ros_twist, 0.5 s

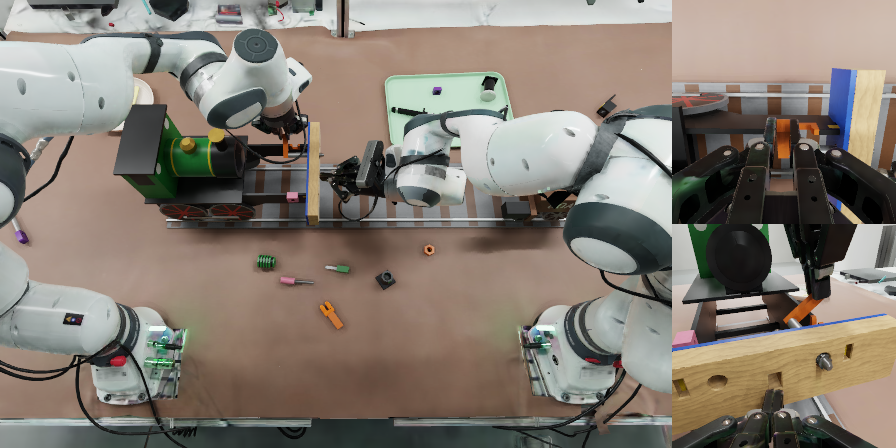R 382 56 124, 28 88 -38, 95 -30 1, 0. L 464 156 192, 16 1 -99, 0 -100 -1, 11. Camera -92 21 1039, 35 1 -94, 0 -100 -1

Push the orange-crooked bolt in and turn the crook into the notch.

right_twist: {linear: {x: 0.000, y: 0.000, z: 0.000}, angular: {x: 0.00, y: 0.00, z: 0.00}}
right_gripper: {position: 0.000}
left_twist: {linear: {x: -0.002, y: -0.024, z: 0.000}, angular: {x: 0.00, y: 0.00, z: 0.00}}
left_gripper: {position: 0.000}
